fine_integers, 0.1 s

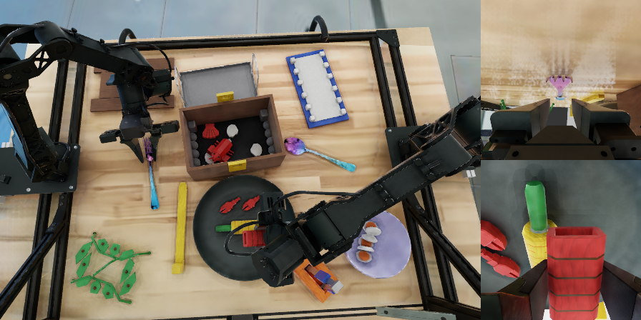R -196 -43 67, 1 44 -90, -100 0 -1, 35. L 20 225 30, -81 -9 -58, 12 -99 -1, 28. Camera -201 -3 748, 27 -1 -96, -5 -100 0
-19604,-4305,6664,-19673,19642,4408,3470,2015,22484,2972,27534,1700,-14104,2808

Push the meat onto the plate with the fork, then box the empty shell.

-19605,-4305,6668,-19668,19640,4420,0,400,22331,1490,27511,1657,-14128,2785
